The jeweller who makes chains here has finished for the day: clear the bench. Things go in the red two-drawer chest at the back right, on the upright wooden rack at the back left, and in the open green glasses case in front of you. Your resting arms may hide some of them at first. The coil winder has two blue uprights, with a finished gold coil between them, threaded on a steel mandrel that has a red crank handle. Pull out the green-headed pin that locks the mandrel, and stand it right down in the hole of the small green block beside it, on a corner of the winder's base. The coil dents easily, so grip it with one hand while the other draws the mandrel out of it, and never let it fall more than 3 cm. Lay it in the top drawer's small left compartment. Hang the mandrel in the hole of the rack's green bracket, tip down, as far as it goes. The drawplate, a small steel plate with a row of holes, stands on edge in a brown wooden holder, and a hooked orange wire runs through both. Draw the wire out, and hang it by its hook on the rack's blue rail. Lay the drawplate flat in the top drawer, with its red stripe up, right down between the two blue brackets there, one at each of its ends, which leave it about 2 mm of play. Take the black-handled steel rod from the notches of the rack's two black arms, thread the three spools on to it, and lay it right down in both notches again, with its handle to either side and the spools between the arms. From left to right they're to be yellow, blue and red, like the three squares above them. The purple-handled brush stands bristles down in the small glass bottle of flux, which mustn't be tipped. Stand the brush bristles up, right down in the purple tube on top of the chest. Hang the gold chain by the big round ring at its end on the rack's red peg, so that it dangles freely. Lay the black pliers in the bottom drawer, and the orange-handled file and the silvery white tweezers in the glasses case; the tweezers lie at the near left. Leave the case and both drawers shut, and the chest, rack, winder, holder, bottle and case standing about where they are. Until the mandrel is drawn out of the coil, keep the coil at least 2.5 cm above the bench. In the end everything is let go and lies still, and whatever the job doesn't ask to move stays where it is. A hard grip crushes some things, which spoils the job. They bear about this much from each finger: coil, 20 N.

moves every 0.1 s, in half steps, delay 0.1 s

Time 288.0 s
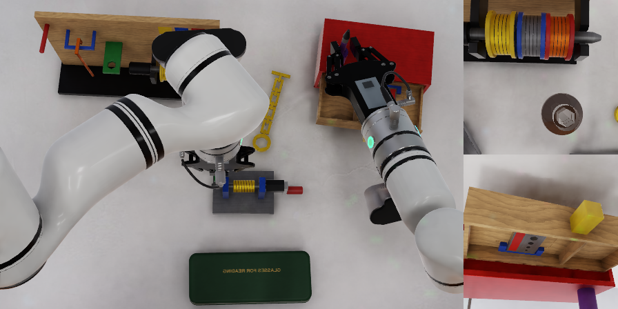C575 R535702343480546587403499478019e588637242 L494717304499600502600501498010e454622270

L502504500
R501492486 L502504498
R506484470 L502504500
R515484463 L502504500
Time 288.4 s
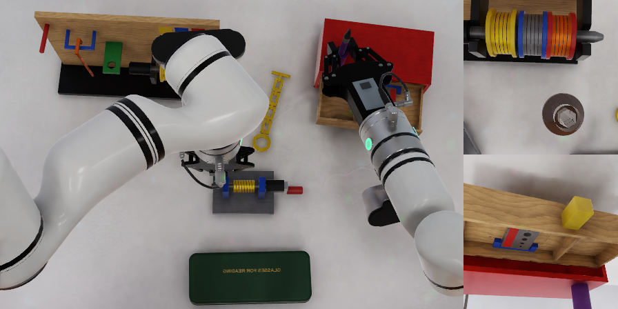C575 R534700339479545587403499477019e590636241 L494718304499600502600501499010e454623270

R522484464 L502504500
R503500452494498506500 L502504500
R486520441487494513500 Le494492504
R475528436483492515500 L500502500e494492506
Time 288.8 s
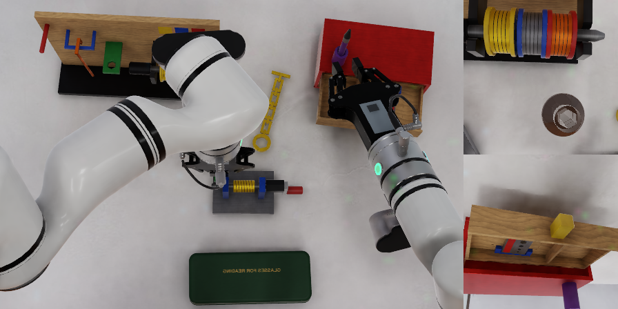C575 R532700329473548583404491474019e595635237 L494719304499600502600501498010e455622270

R487516459489496509500 L502500500
R487518459489496509500
R480520447487494513500 L500502500
R473528434483492517500 L500504500
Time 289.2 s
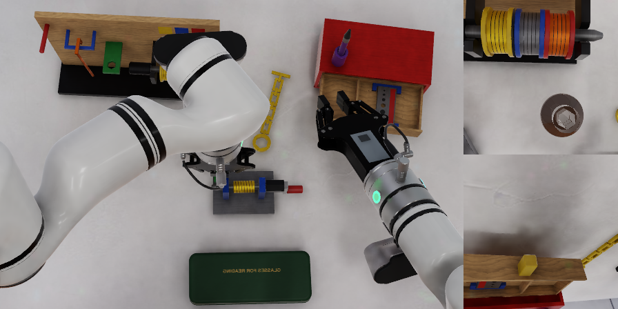C575 R527704319465553577406480472019e598635233 L494719304499600502600501499010e455622270

R485518457489496511500
R485518459491496509500
R478520445487494513500 L502502500
R473526436483492515500
